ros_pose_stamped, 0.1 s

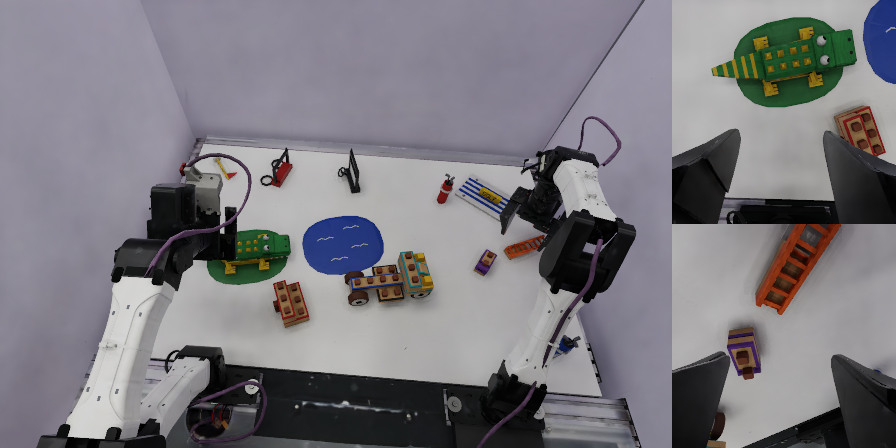R 401 -421 99, -1 -19 -98, -60 -79 16, 85. L 238 311 231, 70 1 -71, 1 -100 -1, 73. Camera -135 50 882, 56 2 -83, 7 -100 3
right_pose: {position: {x: 0.4011, y: -0.4208, z: 0.0992}, orientation: {x: 0.945, y: -0.313, z: 0.024, w: 0.091}}
right_gripper: {position: 0.0848}
left_pose: {position: {x: 0.2376, y: 0.3112, z: 0.2311}, orientation: {x: -0.925, y: -0.006, z: -0.379, w: 0.006}}
left_gripper: {position: 0.0733}

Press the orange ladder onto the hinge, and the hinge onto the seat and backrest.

right_pose: {position: {x: 0.4084, y: -0.4285, z: 0.1048}, orientation: {x: 0.897, y: -0.429, z: 0.075, w: 0.077}}
right_gripper: {position: 0.0854}
left_pose: {position: {x: 0.2376, y: 0.3111, z: 0.2311}, orientation: {x: -0.925, y: -0.005, z: -0.379, w: 0.006}}
left_gripper: {position: 0.0737}
